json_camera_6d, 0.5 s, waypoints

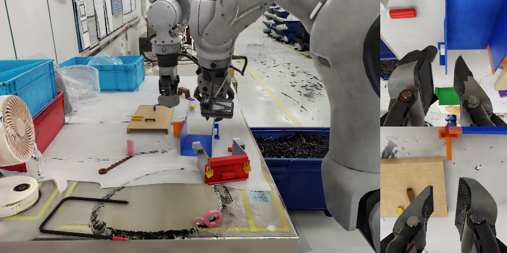R -56 -67 953, 5 91 41, -12 41 -90, 22. L 57 -29 836, 3 78 62, -99 -5 11, 15. Camera 400, 0 -93 -38
{"right": {"position": [-0.056, -0.067, 0.953], "rotation": [0.991, 0.003, -0.130, -0.120, 0.408, -0.905], "gripper": 0.022}, "left": {"position": [0.057, -0.029, 0.836], "rotation": [-0.114, 0.623, -0.774, -0.993, -0.049, 0.107], "gripper": 0.015}}

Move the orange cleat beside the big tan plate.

{"right": {"position": [-0.055, -0.046, 0.959], "rotation": [0.995, -0.025, -0.095, -0.077, 0.407, -0.910], "gripper": 0.022}, "left": {"position": [0.058, -0.012, 0.850], "rotation": [-0.115, 0.622, -0.774, -0.993, -0.049, 0.109], "gripper": 0.015}}
